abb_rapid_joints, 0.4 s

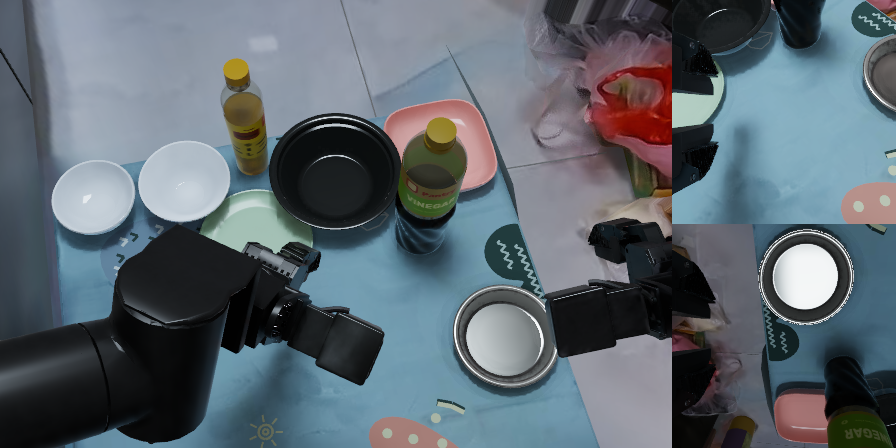R joints -26 -68 61 -130 22 59 39, 413 -303 132, 47 -2 -88, 88 1 47, 28. L joints -76 27 -112 -95 -2 33 -34, 479 13 84, 30 -26 -92, -71 58 -40, 27. Camera 167 39 921, 41 -9 -91, -22 -97 0
T_ROB_R: MoveAbsJ [-26.3,-67.6,60.8,-130.0,21.8,58.7,39.0], vmax, fine, tool0;
T_ROB_R: g_MoveTo 27.8;
T_ROB_L: MoveAbsJ [-76.2,26.6,-112.0,-95.3,-1.8,33.3,-34.0], vmax, fine, tool0;
T_ROB_L: g_MoveTo 27.2;

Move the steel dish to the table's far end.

T_ROB_R: MoveAbsJ [-25.8,-68.6,59.9,-129.5,20.6,57.3,38.1], vmax, fine, tool0;
T_ROB_R: g_MoveTo 28.0;
T_ROB_L: MoveAbsJ [-76.5,22.7,-114.2,-95.7,-4.4,30.1,-34.6], vmax, fine, tool0;
T_ROB_L: g_MoveTo 28.5;
